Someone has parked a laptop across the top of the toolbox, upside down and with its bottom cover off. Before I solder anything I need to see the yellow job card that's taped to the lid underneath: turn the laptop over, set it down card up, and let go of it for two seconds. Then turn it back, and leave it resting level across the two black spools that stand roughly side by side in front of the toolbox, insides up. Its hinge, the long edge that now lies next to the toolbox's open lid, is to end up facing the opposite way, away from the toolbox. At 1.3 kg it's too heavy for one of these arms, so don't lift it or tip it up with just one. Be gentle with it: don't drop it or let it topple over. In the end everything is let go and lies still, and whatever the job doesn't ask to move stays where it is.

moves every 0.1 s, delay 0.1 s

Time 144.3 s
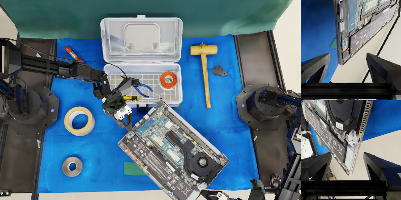C571 R547722243433560543554579473053 L479722296545558432546420462057

R515475570497481488500 L487480477493485489496
R510481577499479493500 L490483477493484489500
R505492579502475500500 L492488479494485491500
R501499577503471506500 L494491480494486492500
R498508566502470511500 L495494483495488493500
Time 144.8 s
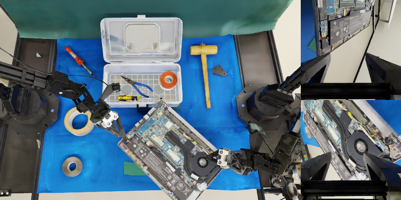C571 R551714273431570518570571494053 L477715287569543442538410478054

R496513555501469515500 L496496485495488494500
R496515540501473515500 L498497486495489495500
R498516529500476513500 L498498486496489495500
R499514518500482509500 L499499486496489495500
R500513513501486506500 L499502486496489496500
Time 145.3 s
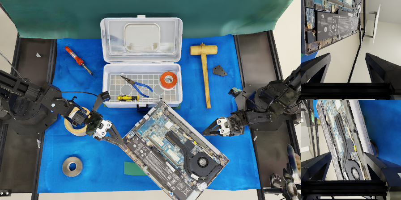C571 R548717292418554484552584516053 L477713280582532453530405488054

R500511508502489504500 L500503484496488495500
R500509506502491504500 L501505484497487494500
R500508505503493503500 L503505481498485493500
R501507504503493503500 L506505480498483493500
R501507504503494502500 L509505477498479492500
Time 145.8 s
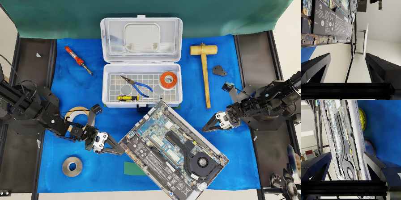C571 R548720294418548471545587519053 L478715273592524470523403495054

R500507504503494502500 L511506476499476491500
R500507503502494502500 L512510475500472492500
R500508503502494503500 L513511475500469492500
R499508503501492504500 L514514478501467495500
R500509503499491504500 L514514480501466496500
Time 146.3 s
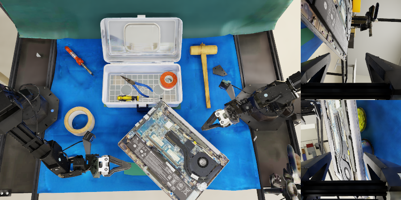C571 R548721296418545465540589521053 L485720262599513510513401501054

R500511503498487505500 L514513485500467498500
R501512502496484505500 L512512488500469499500
R502513501494483505500 L510508491499474500500
R502512499492484505500 L509506493499477501500
R502510498492485504500 L508503495499481501500
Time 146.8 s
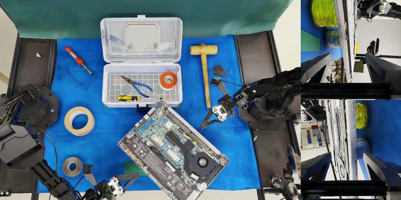C571 R547725298423537448529593523053 L491728256584512554511401505054

R500506498492487504500 L508500498498483500500
R499504499493490503500 L509497502499487500500
R498503499494492503500 L509496505499490499500
R499501499496495502500 L507494505499494499500
R500499499497498501500 L505491504500497498500
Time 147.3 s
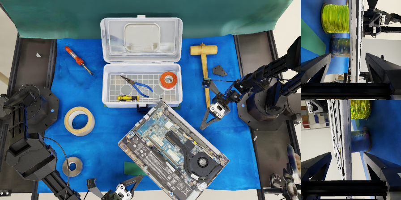C571 R547728297432528433521596519053 L493731255570515570512401509054

L503490502
L503490502
L503491502
L503490501
L503491501
